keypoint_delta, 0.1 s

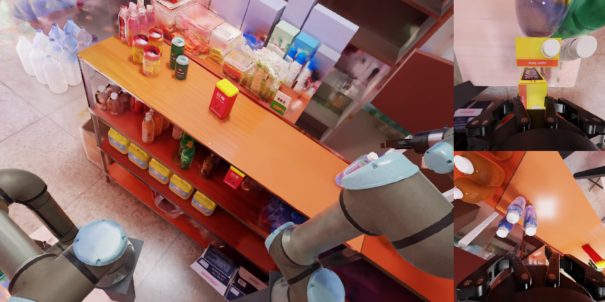R 806 629 588, -6 87 49, -99 0 -12, 63. L -458 1531 321, 10 99 14, -81 0 58, 49. Camera 1730, 21 79 57, 97 -26 0

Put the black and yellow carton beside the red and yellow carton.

R500500500495500499504500501 L500514497532500477468500523
